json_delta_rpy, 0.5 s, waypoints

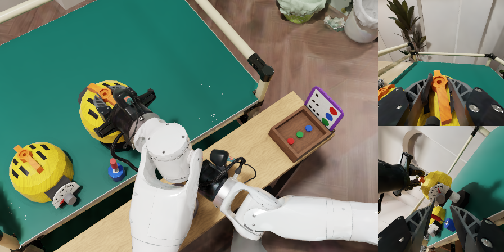R 462 -36 116, 93 38 1, 20 -46 -86, 40. L 607 24 219, 93 14 -34, 14 -99 -1, 31. Camera 141 101 964, 36 -23 -90, -54 -84 0

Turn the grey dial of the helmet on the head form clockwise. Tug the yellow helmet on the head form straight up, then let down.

{"right": {"position": {"x": 0.0, "y": 0.0, "z": 0.2}, "rotation": {"roll": 0.0, "pitch": -0.1, "yaw": 0.0}, "grip": 0.46}, "left": {"position": {"x": 0.9, "y": 0.7, "z": 28.6}, "rotation": {"roll": -0.3, "pitch": -0.8, "yaw": 0.3}, "grip": 0.00}}
